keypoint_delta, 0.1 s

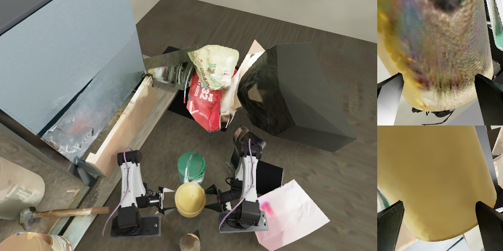R 78 1215 247, -90 40 -20, 4 -38 -92, 87. L -96 1207 245, 90 39 19, -3 -38 92, 87. Camera 1383, -1 86 52, 100 2 0

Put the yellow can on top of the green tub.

R493465487490488478501463491 L496468496506460500522458501
